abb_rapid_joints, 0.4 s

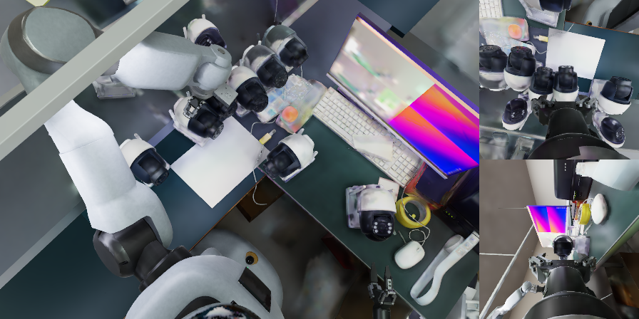R joints -94 59 36 81 90 -41 -50, 379 -274 133, 77 64 6, 6 2 -100, 102. L joints 99 37 -27 -109 -35 31 48, 355 465 215, -3 23 -97, -99 -13 0, 101. Camera 117 67 1182, 19 18 -96, 68 -73 0
T_ROB_R: MoveAbsJ [-94.0,58.9,36.0,81.5,89.6,-41.4,-49.7], vmax, fine, tool0;
T_ROB_R: g_MoveTo 101.8;
T_ROB_L: MoveAbsJ [98.8,37.4,-27.4,-109.0,-35.2,31.3,48.3], vmax, fine, tool0;
T_ROB_L: g_MoveTo 101.3;

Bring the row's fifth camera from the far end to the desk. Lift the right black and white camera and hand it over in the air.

T_ROB_R: MoveAbsJ [-90.4,57.2,29.9,79.2,93.2,-38.2,-48.7], vmax, fine, tool0;
T_ROB_L: MoveAbsJ [93.4,36.3,-20.6,-110.2,-38.4,26.0,46.1], vmax, fine, tool0;
T_ROB_L: g_MoveTo 101.8;
